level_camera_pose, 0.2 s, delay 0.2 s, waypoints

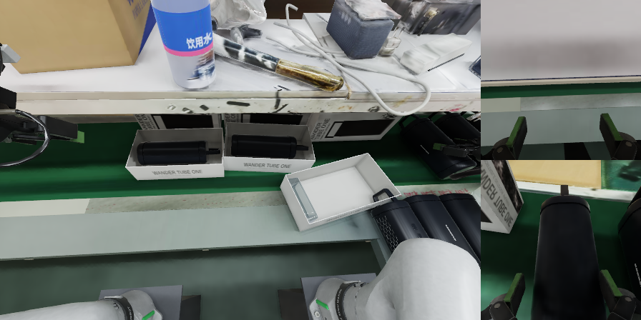R 818 587 469, -21 62 76, 96 0 27, 91. L -371 317 253, -2 88 47, 100 0 5, 90. Camera 700, 2 84 54, 100 -2 0
R705647367479562576596500527091 L407579313498588547600500505090

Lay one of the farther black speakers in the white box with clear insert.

R705650371481562576597500524091
